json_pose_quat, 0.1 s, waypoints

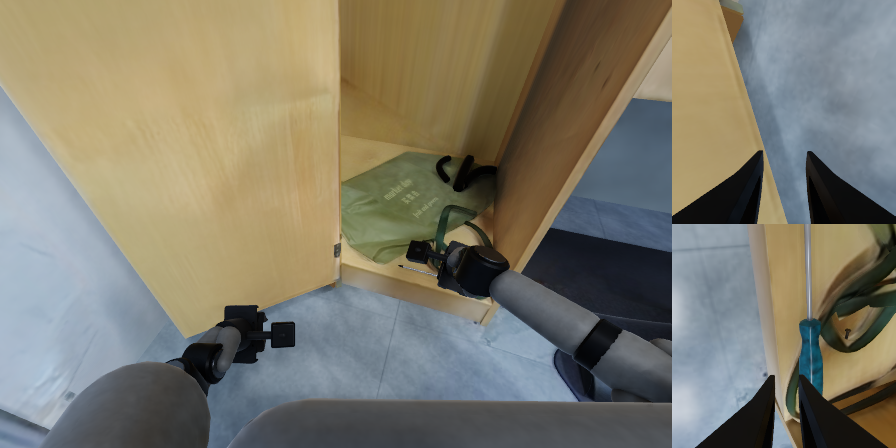R 514 -183 187, 37 -3 -93, 86 -37 36, 15. L 399 227 167, 56 -24 -79, -82 -3 -57, 27. Base. Camera 66 59 812, 70 2 -71, 2 -100 -1
{"right": {"position": [0.514, -0.183, 0.187], "rotation": [0.119, 0.815, 0.548, 0.148], "gripper": 0.015}, "left": {"position": [0.399, 0.227, 0.167], "rotation": [0.124, -0.655, 0.684, -0.295], "gripper": 0.027}, "base": [0.000, 0.000, 0.000]}

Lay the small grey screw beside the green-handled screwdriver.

{"done": true}
